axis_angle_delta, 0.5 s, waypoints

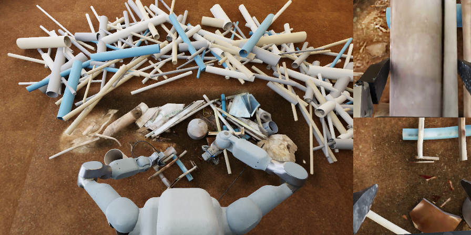R 334 -190 291, -16 21 -97, 81 59 0, 100. L 387 115 74, 30 -40 -87, -80 -61 0, 74. Camera 77 30 1567, 41 -1 -91, -1 -100 1

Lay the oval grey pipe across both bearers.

right position: -0.1 -0.1 0.0; rotation: 0.87 -0.30 -0.38 0.3; gripper: 10.1
left position: 0.0 0.2 -1.4; rotation: 0.61 0.74 -0.29 0.3; gripper: 8.7
